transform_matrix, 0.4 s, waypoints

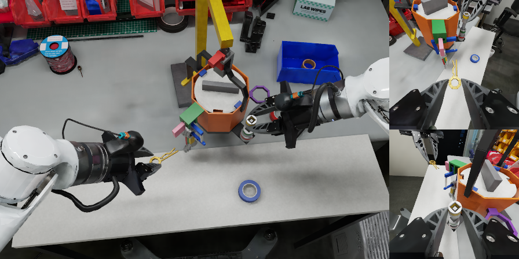R 438 -107 214, 14 76 -63, 99 -11 10, 22. L 362 119 203, 29 -57 -77, -88 -48 2, 24. Camera 94 51 899, 44 -4 -90, -8 -100 0
right matrix: -0.007 0.990 0.144 0.438 0.637 -0.106 0.763 -0.107 0.771 0.097 -0.630 0.214; gripper: 0.022
left matrix: 0.376 -0.879 0.292 0.362 -0.671 -0.476 -0.568 0.119 0.639 0.018 -0.769 0.203; gripper: 0.024

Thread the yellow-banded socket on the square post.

right matrix: -0.007 0.990 0.142 0.439 0.638 -0.105 0.763 -0.107 0.770 0.096 -0.631 0.196; gripper: 0.000
left gripper: 0.000
